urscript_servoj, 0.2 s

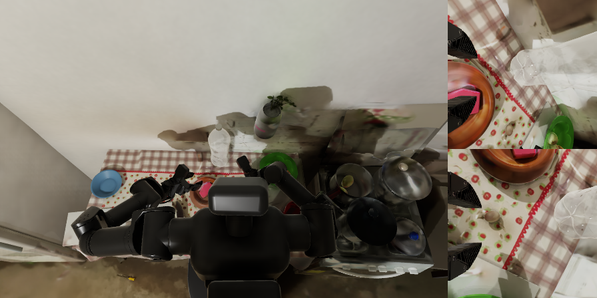R joints -20 -27 41 -106 -80 70 -53, 363 -69 83, 31 16 -94, 47 -88 0, 51. L joints -8 66 -46 -115 46 21 0, 382 179 119, 51 -51 -69, -71 -70 0, 54. Camera -155 39 1399, 49 -1 -87, -2 -100 -1
servoj([-0.3539, -0.4794, 0.7158, -1.8437, -1.3923, 1.2227, -0.9195]) # right
rq_move(132) # right
servoj([-0.1325, 1.1490, -0.7987, -2.0086, 0.8009, 0.3717, 0.0003]) # left
rq_move(123) # left

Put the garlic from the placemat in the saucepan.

servoj([-0.3763, -0.4588, 0.7397, -1.8196, -1.3801, 1.2337, -0.9032]) # right
rq_move(134) # right
servoj([-0.1278, 1.1611, -0.7955, -2.0076, 0.8062, 0.3658, -0.0031]) # left
rq_move(122) # left
